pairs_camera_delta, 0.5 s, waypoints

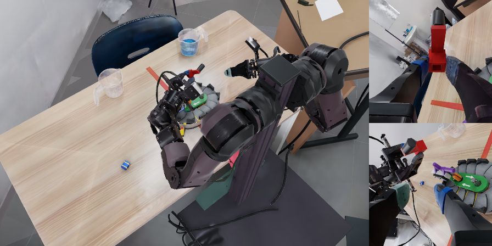R 138 -164 1127, -97 12 21, 20 -13 97, 30. L 17 -160 1136, 44 -74 51, 60 66 45, 20. Camera 1105, 0 -53 -85

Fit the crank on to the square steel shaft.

R: position x=+10 y=-13 z=-5 rotation rx=+17.8 ry=-13.0 rz=+1.0 grip=+1 | L: position x=+11 y=-9 z=-29 rotation rx=-3.2 ry=+14.9 rz=+15.4 grip=-20
